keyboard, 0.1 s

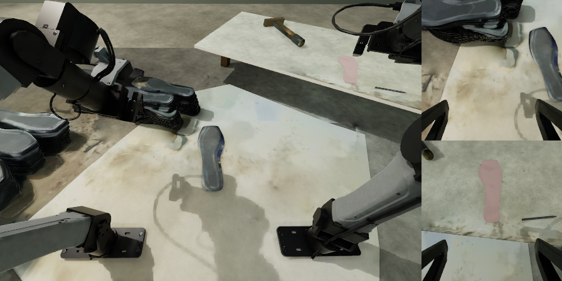R 453 239 486, 29 72 63, 92 -2 -40, 98. L -215 310 334, 11 87 48, 97 0 -23, 98. Camera 548, 0 79 62, 100 0 0

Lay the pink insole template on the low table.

esc
